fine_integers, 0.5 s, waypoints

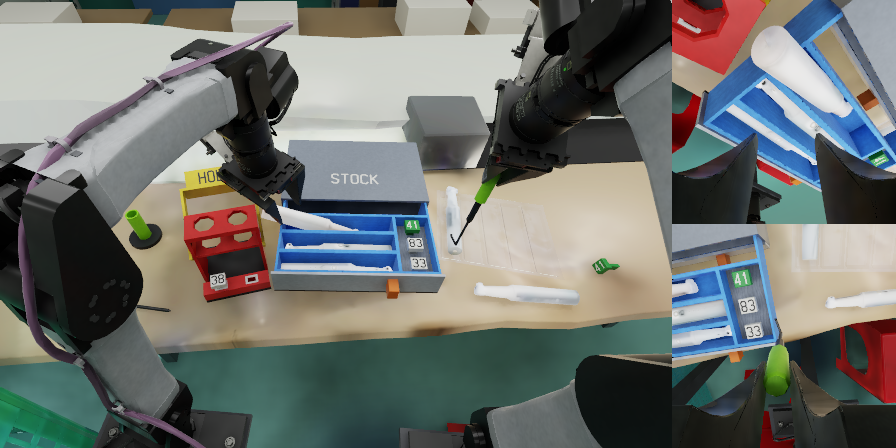R 294 -199 317, 53 0 -85, -11 -99 -7, 17. L 318 98 193, 19 -2 -98, 82 -55 17, 43. Camera -69 -6 628, 64 3 -77, 7 -100 2
29432,-19866,31700,-29791,1921,-8513,1667,31758,9797,19251,26661,14270,2502,4315

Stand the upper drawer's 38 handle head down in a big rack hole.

29452,-19865,31710,-29802,1910,-8505,0,32937,11785,18903,22636,20308,3639,4360
